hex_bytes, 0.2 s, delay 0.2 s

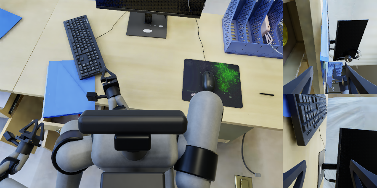R -149 765 490, -35 12 93, -4 -99 11, 65. L -445 843 288, 30 -4 95, -2 -100 -4, 49. Camera 859, 1 89 46, 100 -1 0

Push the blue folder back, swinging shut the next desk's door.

8008008008008008004447E27EE8018088097FA724
